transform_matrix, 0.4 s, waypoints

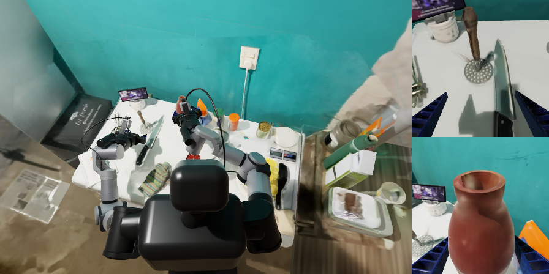R 607 64 212, 90 30 -31, 31 -95 0, 84. L 533 327 101, 77 -21 -60, -27 -96 -1, 103. Camera -122 -38 1167, 50 -1 -87, -2 -100 0
right matrix: 0.294 0.314 0.903 0.607 0.095 -0.950 0.299 0.064 0.951 -0.002 -0.309 0.212; gripper: 0.084
left matrix: 0.578 -0.268 0.770 0.533 -0.168 -0.963 -0.209 0.327 0.798 -0.009 -0.602 0.101; gripper: 0.103

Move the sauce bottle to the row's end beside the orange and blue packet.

right matrix: 0.287 0.404 0.868 0.700 0.126 -0.915 0.384 0.060 0.950 -0.001 -0.313 0.196; gripper: 0.043
